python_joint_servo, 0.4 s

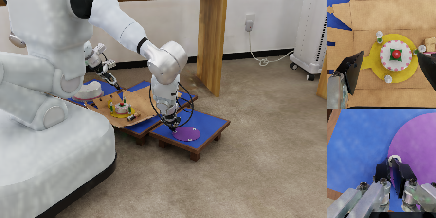R joints -57 26 -23 96 63 -17 12, 358 -325 111, 48 15 -87, 30 -95 0, 6. L joints 32 -49 48 -123 -83 21 -69, 353 42 252, 55 -15 -82, -27 -96 0, 72. Camera -823 -1100 959, 73 51 -46, 58 -82 0
right.servo_j([-0.993, 0.456, -0.400, 1.670, 1.094, -0.291, 0.201])
right.gripper.move(0.006)
left.servo_j([0.551, -0.852, 0.832, -2.142, -1.441, 0.373, -1.205])
left.gripper.move(0.072)

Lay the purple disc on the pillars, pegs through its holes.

right.servo_j([-0.997, 0.367, -0.379, 1.774, 1.130, -0.317, 0.203])
right.gripper.move(0.000)
left.servo_j([0.532, -0.850, 0.846, -2.143, -1.457, 0.363, -1.212])
left.gripper.move(0.090)
